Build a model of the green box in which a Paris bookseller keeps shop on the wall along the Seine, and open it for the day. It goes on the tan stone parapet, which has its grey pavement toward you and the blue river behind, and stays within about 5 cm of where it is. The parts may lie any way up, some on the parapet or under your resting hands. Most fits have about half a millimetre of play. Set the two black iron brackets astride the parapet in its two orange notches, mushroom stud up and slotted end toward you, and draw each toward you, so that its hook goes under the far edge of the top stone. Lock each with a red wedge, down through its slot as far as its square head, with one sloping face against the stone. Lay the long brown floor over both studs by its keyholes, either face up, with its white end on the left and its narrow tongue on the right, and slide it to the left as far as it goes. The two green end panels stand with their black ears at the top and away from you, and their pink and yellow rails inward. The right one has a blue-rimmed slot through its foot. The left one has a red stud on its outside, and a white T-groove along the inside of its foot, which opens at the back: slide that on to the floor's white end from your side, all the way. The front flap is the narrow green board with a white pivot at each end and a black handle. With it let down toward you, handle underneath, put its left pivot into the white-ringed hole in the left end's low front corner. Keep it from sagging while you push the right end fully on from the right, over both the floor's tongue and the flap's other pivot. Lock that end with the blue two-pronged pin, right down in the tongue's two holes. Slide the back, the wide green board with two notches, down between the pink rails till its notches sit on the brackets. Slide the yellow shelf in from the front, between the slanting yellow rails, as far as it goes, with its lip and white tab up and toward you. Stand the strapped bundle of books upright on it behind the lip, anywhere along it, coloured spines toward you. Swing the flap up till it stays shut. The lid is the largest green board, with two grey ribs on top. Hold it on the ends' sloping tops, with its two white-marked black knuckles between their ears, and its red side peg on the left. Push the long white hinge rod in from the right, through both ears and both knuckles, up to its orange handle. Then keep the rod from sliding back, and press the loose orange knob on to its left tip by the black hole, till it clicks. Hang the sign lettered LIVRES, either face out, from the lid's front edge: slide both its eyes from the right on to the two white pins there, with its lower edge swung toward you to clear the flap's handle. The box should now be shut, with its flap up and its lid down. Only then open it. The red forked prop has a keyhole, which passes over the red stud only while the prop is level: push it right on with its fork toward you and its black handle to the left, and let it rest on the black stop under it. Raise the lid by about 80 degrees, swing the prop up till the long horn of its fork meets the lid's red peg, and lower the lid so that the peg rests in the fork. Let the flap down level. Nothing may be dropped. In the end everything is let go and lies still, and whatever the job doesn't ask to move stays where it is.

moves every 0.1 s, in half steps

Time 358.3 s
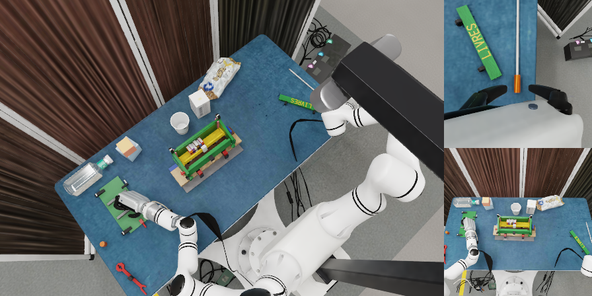C570 R624778402467588535573500568030e633694348 L410799287451576458435500576022e480726226

hold
hold
hold
hold
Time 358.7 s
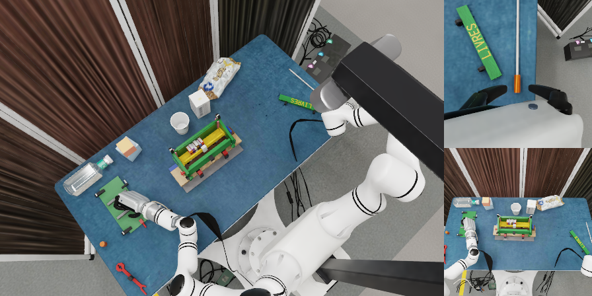C570 R624778402467588535573500568030e633694348 L411799287451576458435500576022e479726226

L502500505500502500488
L503498508500502500488
L502500505500502500491
L500500504
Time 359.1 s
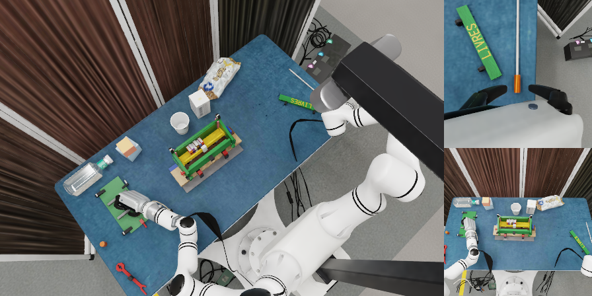C570 R624778402467588535573500568030e633694348 L411799288451576458435500576011e479726226

L499500502500500500491
L497500501500500500494
hold
hold
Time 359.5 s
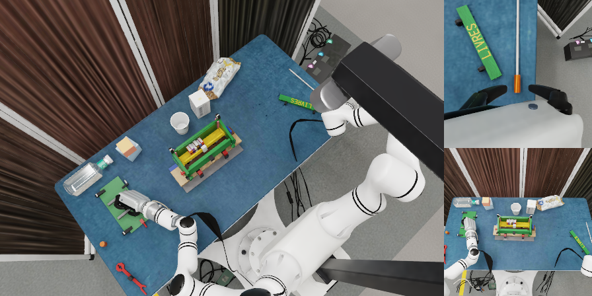C570 R624778402467588535573500568031e633694348 L411799288451576458435500576008e479726226

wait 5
L500492500
L500486500
L502466501
L503450499502502501497
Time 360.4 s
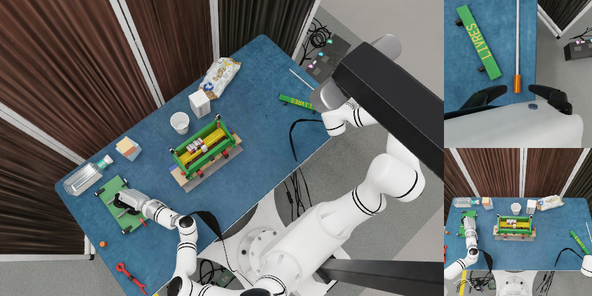C570 R624778402467588535573500568031e633694348 L411794289450576459436500577008e477724224

L515430510503510504497
L526420515501518507497
L543414525502526510497
L552414530501532512497
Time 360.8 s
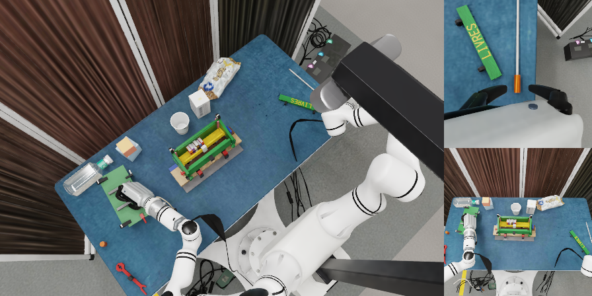C570 R624778402467588535573500568031e633694348 L416780293443574466446497584008e473720217

L555414533501536512497
L554412535501536512497
L554412535501536512497
L558412537501536512497
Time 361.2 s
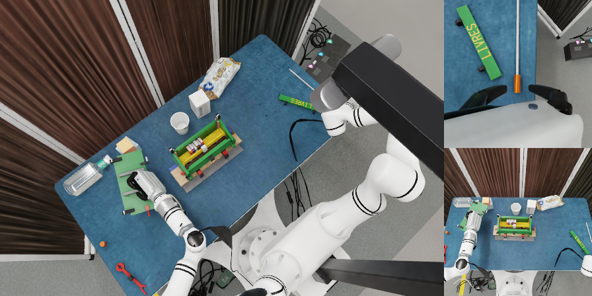C570 R624778402467588535573500568031e633694348 L429760302429569485473492596008e467711209

L557414534501536512497
L557416534501536512497
L556430536498536513497e486460478
L558440537498536513497e492466480
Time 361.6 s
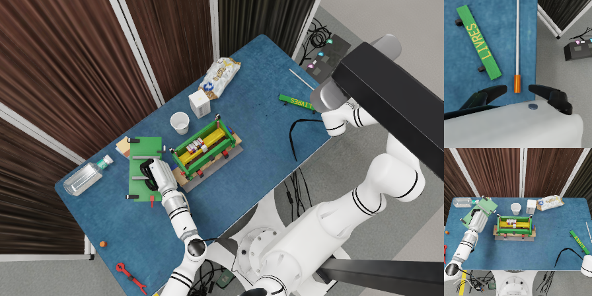C570 R624778402467588535573500568031e633694348 L439745308422562502496491600008e463702206

L560464537502536510497
L556482536501536512497
L556502536501536512497
L554510535500536513497
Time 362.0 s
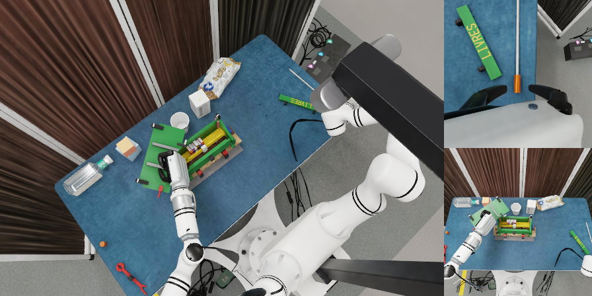C570 R624778402467588535573500568031e633694348 L451740316421556524522490597008e463700203

L556516536500536513497
L558512537501536512497
L558514537501536512497
L557516538500536513497
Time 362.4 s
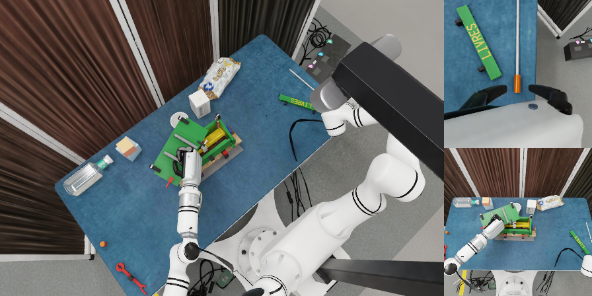C570 R624778402467588535573500568031e633694348 L465743325426548547550493586008e469710201

L555522538500536513497
L552524534502534510497
L539514521502520496497
L533512520501516498497e503510521
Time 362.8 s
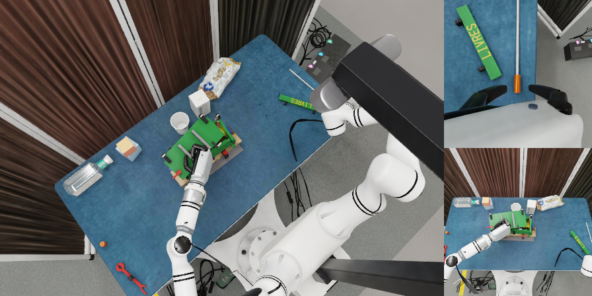C570 R624778402467588535573500568031e633694348 L473747331433543561566498575008e482727204

L531512524502518505497
L534516521499520502497
L524508516500514500497
L516508512502510501497
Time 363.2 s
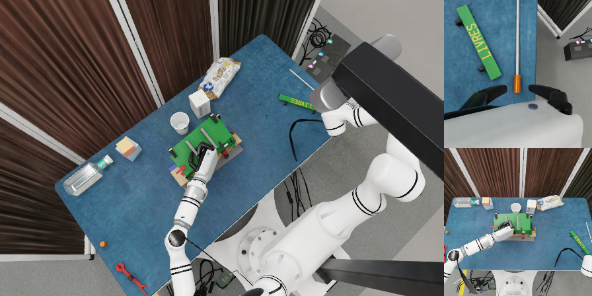C570 R624778402467588535573500568031e633694348 L478750334439541568574500567008e482727208

L515512511502508501497
L513512511500506500497e492496512
L511508510502506501497e489492510
L510510507499506502497
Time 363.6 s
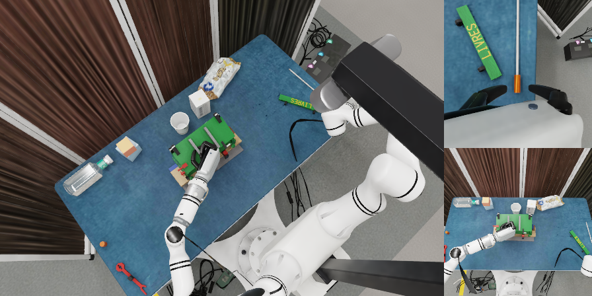C570 R624778402467588535573500568031e633694348 L479752336442540571577500564008e481727211

L506514505
L504512506
L503510504
L504502502
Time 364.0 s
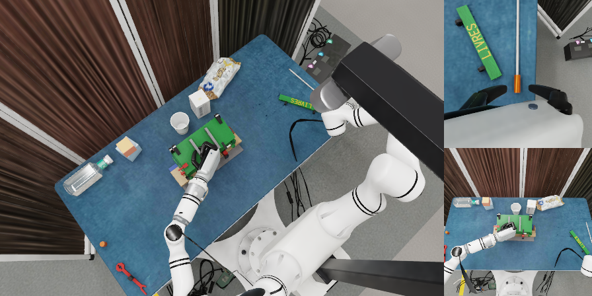C570 R624778402467588535573500568031e633694348 L480755337442540571578501563008e481728212

hold
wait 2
L502496501504504495497
L503492499507508490497
L504494497507508486497
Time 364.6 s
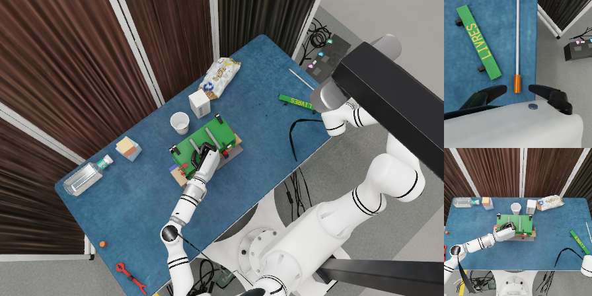C570 R624778402467588535573500568031e633694348 L480754337446540574580496560008e482728213

L505496498506508487497
L504504500503506493497e493496505
L504508502e491494505
L503514499
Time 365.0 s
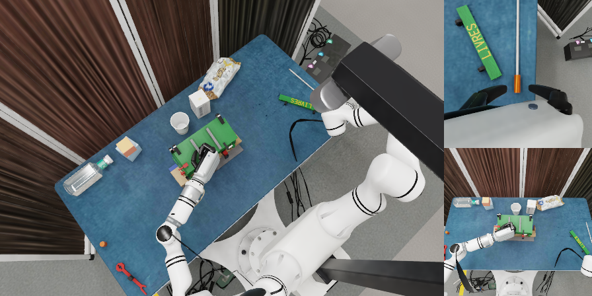C570 R624778402467588535573500568031e633694348 L480755337450540577581491557008e482728215

L498514499
L496510498
L496504498
L496502498
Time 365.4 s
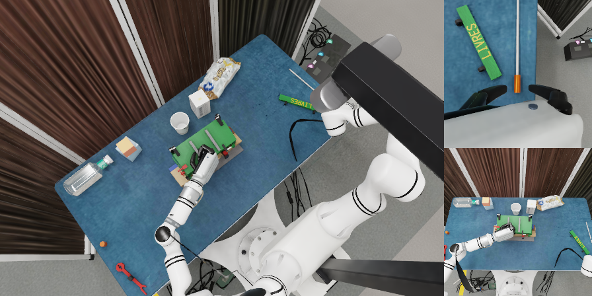C570 R624778402467588535573500568031e633694348 L479757336450541577581492557008e481728215

L498504499e488490497
L500504500e487490498
L500508500
L500508500
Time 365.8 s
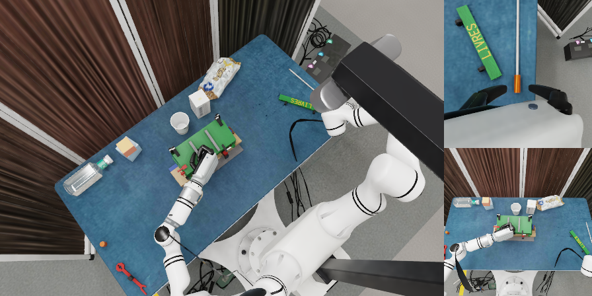C570 R624778402467588535573500568031e633694348 L479757336450541577581491557008e480727215

L500508500
L502508501
L502506501
L501506503
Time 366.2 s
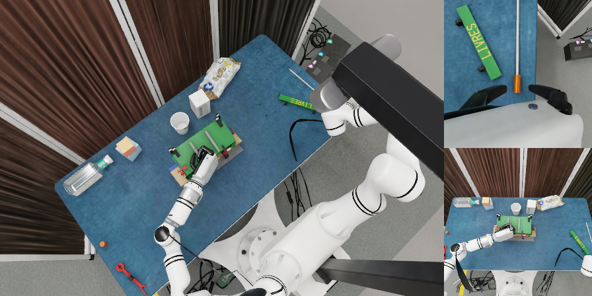C570 R624778402467588535573500568031e633694348 L479759336450541577582492557008e480727215

L501506503e490492502
L501506503e491492500
L500508500
L498508499
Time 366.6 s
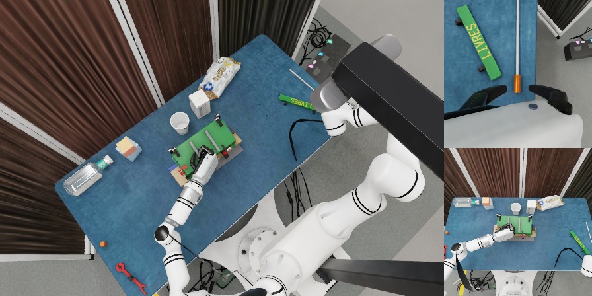C570 R624778402467588535573500568031e633694348 L479759336451540577582491557008e480727216

L500510500
L500500500
L500500500
hold
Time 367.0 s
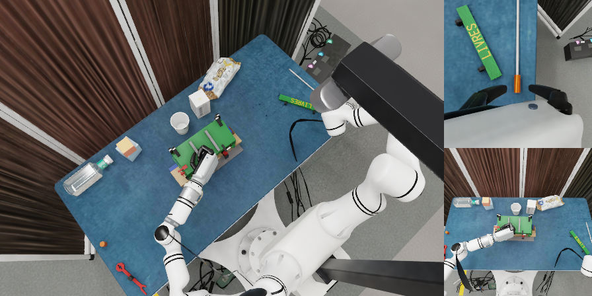C570 R624778402467588535573500568031e633694348 L479759337451541577582491557008e479727216

hold
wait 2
L497502501498498504497
L497504501497498505497
L497504501497496507497
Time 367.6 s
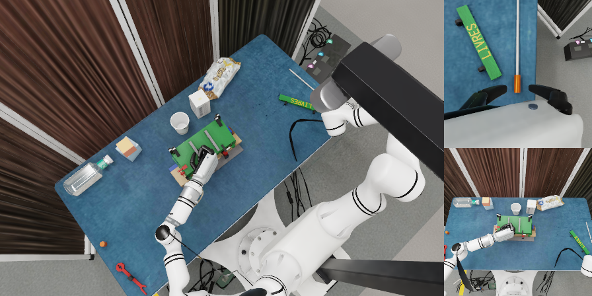C570 R624778402467588535573500568031e633694348 L479760337449540576581494558008e479726216

L497504501496496505497
L497502501496498505497
L497502501
L499502502498498504497
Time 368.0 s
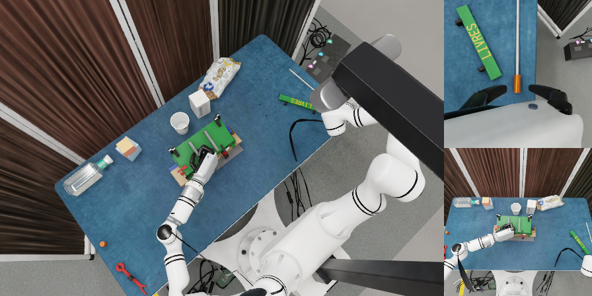C570 R624778402467588535573500568031e633694348 L478761337447541574580497559008e478726215

L499502502498496504497e488490497
Le488488497
L500502500496498503497
L499502502
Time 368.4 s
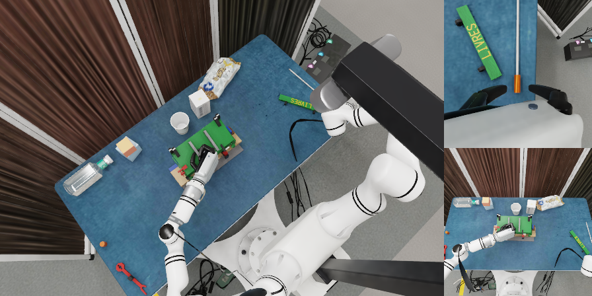C570 R624778402467588535573500568031e633694348 L478761337445541573580499561008e477724215

L497504501497498505497
L497506501496498505497
L500500500500500500497
hold
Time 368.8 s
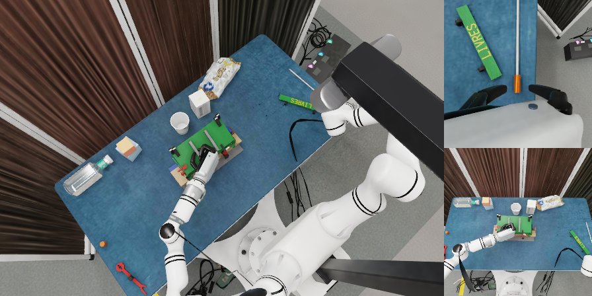C570 R624778402467588535573500568031e633694348 L478761337445540573580500560008e477724215

hold
hold
hold
L502500501
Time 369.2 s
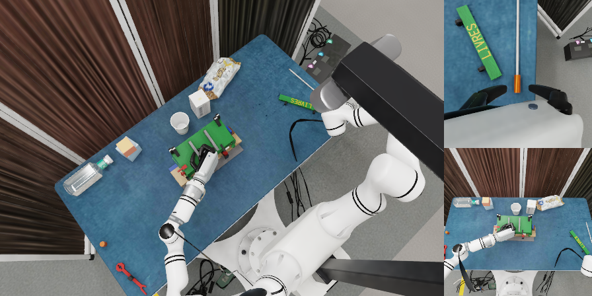C570 R624778402467588535573500568031e633694348 L478761337444540573580500561008e477724215

L502500501498498499497
L501500503
L501500503500498500497
hold
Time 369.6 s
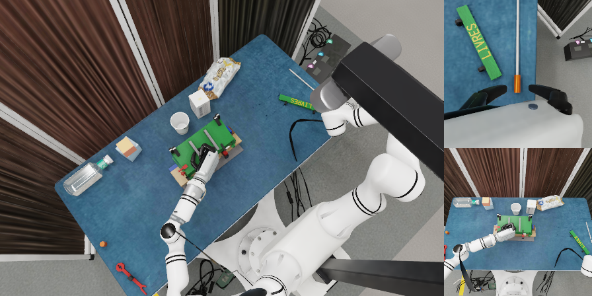C570 R624778402467588535573500568031e633694348 L479761338444541572579500561008e477724215

hold
hold
hold
R500514500
R500528500
